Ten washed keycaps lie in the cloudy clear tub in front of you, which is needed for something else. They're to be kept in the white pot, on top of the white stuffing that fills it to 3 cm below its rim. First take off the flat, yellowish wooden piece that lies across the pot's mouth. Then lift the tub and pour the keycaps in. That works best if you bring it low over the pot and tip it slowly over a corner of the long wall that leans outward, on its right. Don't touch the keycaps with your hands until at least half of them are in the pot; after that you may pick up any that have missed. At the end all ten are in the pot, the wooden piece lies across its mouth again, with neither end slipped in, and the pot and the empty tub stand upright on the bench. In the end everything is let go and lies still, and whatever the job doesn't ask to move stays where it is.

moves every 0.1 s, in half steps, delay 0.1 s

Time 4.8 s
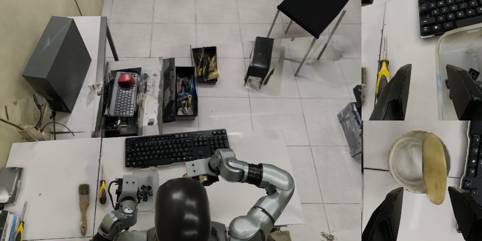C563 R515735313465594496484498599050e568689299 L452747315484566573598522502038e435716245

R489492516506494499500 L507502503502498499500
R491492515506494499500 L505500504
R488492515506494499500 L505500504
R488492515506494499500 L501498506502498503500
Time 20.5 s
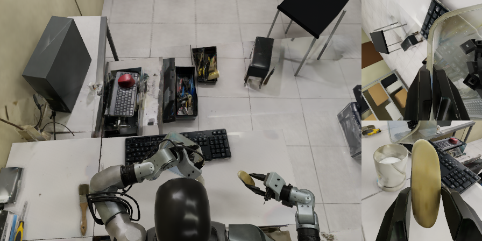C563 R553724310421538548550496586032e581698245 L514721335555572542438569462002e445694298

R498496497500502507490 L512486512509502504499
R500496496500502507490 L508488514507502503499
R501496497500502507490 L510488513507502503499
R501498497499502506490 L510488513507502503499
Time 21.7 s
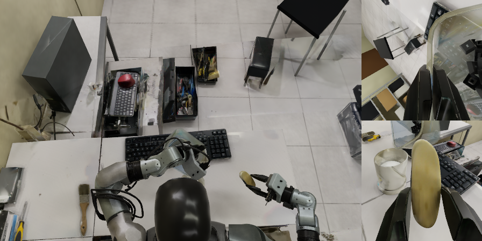C563 R554723309420533550553498585032e581698244 L519721336554573541431567471002e448692301

Re503490501 L502488511507498500499
Re503490501 L502486511506498499499
L504486510
L502488508
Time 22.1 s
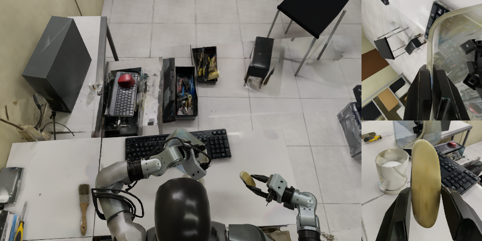C563 R554723309420533549552499585032e581697244 L519721336554573541431567472002e449692301

L501492509
L500494504
L502496503
hold
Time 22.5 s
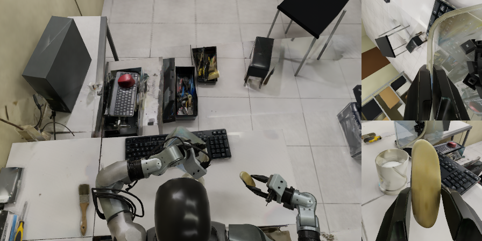C563 R554724309420533550552499585032e581697244 L519720337554572543431567472002e449692301

hold
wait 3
L503496493507504503499
L509492488514510503499
L512490481518514503499
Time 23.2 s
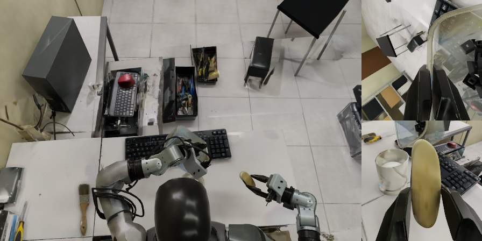C563 R554723309420533550552499585032e581697244 L520719337554571544431568475002e449692301

L510496478519516505499
L510496478519516505499
L509496476519516505499
L510496475518516503499
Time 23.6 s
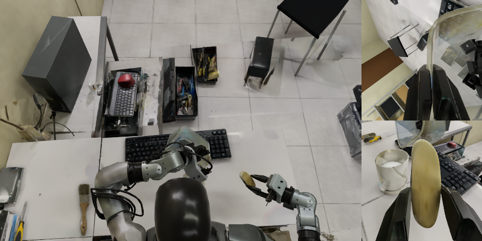C563 R554723309420533550552499585032e581697244 L522717334558566548429569490002e448691301

L510498475520516502499
L509500473520516502499
L508502474520516502499
L507504472517514501499
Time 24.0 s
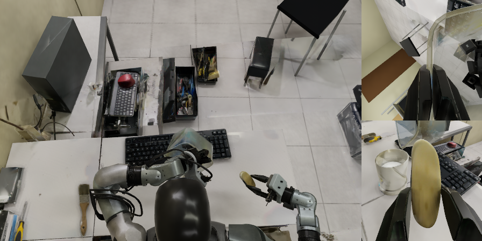C563 R554723309420533550552499585032e581697244 L524716330562561550428569504002e447691300

L507504472519514500499
L504506472518514498499
L504504472518516498499
L504504472518516498499
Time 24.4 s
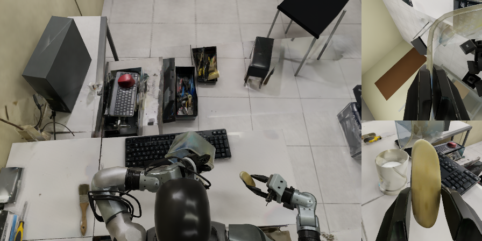C563 R554723309420533550552499585032e581697244 L525715326567553552430569520002e446692299

L504502469519516500499
L502504468518516498499
L502502468518516498499
L500504469517516497499
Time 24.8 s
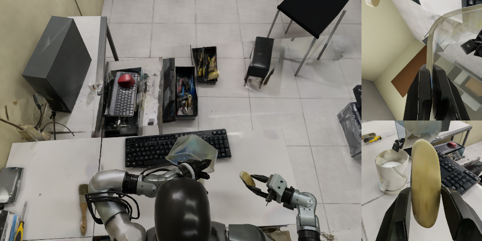C563 R554723309420533550552499585032e581697244 L525714323571547552433567532002e444693298

L502504468517516497499e486522485
L500506477511510498499e490522487
L501502478511510498499
L499496479512510497499
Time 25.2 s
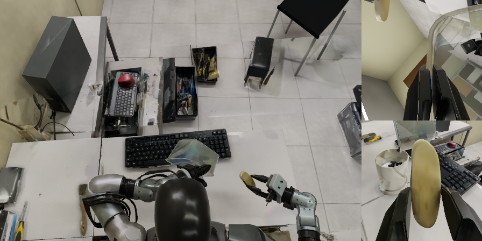C563 R554723309420533550552499585032e581697244 L525715319576541550437564543002e442696295

L500502477511512498499
L500506477510512496499
L500508477508510498499
L498508478508508498499
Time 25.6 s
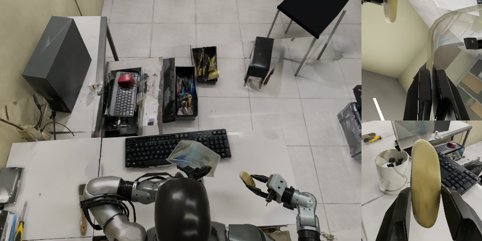C563 R554723309420533550552499585032e581697244 L525713317579535549441562551002e440696294

L500506477506510499499
L497508480505508497499
L497508480503508498499
L497508480503508498499
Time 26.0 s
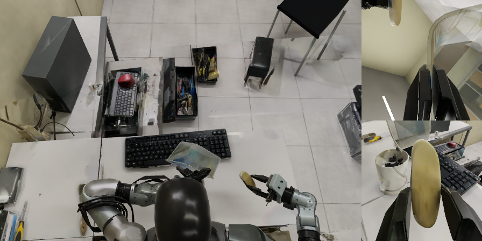C563 R554723309420533550552499585032e581697244 L525713315582531548444560557002e438697292

L498506482503508498499
L498510482502506499499
L500510481502506499499
L498508482502506499499
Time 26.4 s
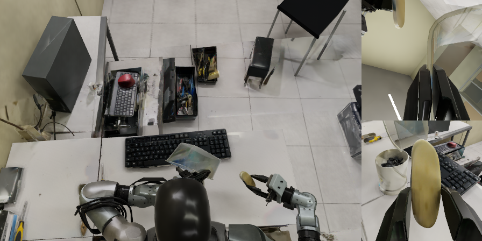C563 R554723309420533550552499585032e581697244 L525713314584528547446558561002e437698291

L498508482501506497499
L497508483501506497499e491514485
L498508482501506497499
L497504483503506498499
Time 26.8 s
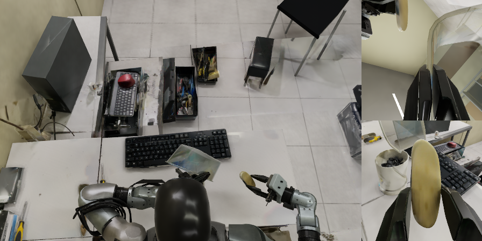C563 R554723309420533550552499585032e581697244 L524714312585526545449558564002e436699290

L499500484505506497499
L499504487
L502504487
L500506488
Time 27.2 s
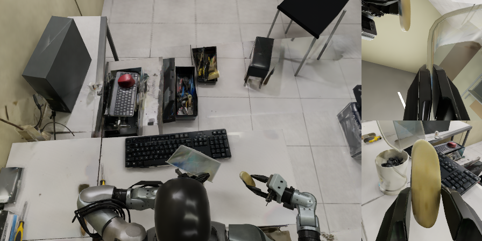C563 R554723309420533550552499585032e581697244 L524713311587523544451555567002e435700288

L500506488
L500506488
L500506493
L498504497
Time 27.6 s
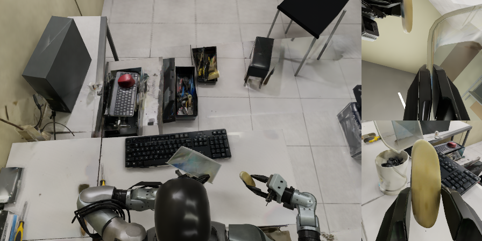C563 R554723309420533550552499585032e581697244 L524714310587523543452556567002e435700288

hold
hold
hold
hold
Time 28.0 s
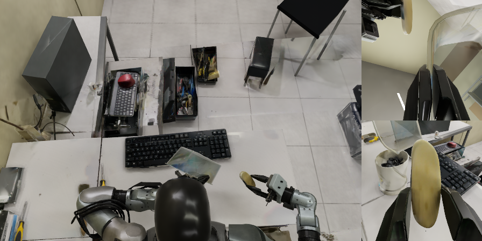C563 R554723309420533550552499585032e581697244 L524714310587524543451556567002e435700288

L495498503493496500499
L487496506487492501499
L477494509476486503499
L472490512472482503499
L478490511475484501499
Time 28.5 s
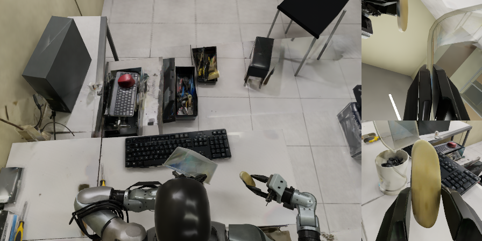C563 R554723309420533550552499585032e581697244 L520714311583530546446562557002e434697287

L477492509475482501499
L474492511473482502499
L476492510476484503499
L476494510473484502499
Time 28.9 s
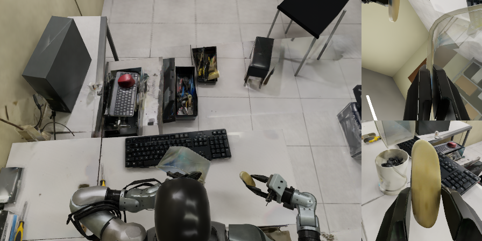C563 R554723309420533550552499585032e581697244 L517713312578538549440568543002e432694286

L474496511471482502499e493492493
L477498512476482503499e495498491
L477496509476484503499
L473496510473482505499
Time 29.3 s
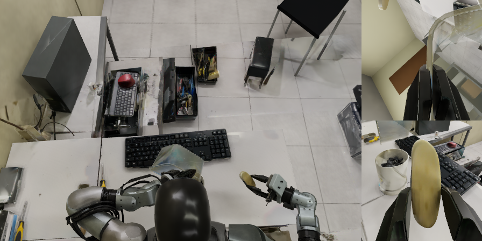C563 R554723309420533550552499585032e581697244 L513712314573546551436572526002e431692285

L474498511476484503499
L477500509473484502499
L473500510472482503499
L475498513476482503499e499500498
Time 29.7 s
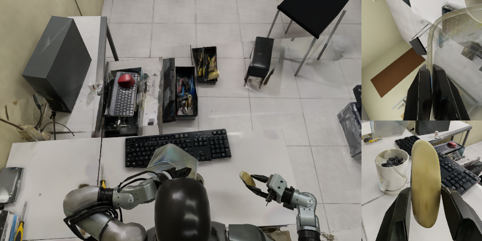C563 R554723309420533550552499585032e581697244 L508712315567556550432573509002e430689284

R497502499499498498490 L472500515473480502499e498502497
R493502500500496496490 L472498515471480502499
R493502500 L474496516476482503499
R487504501499494494490 L473498514477482500499
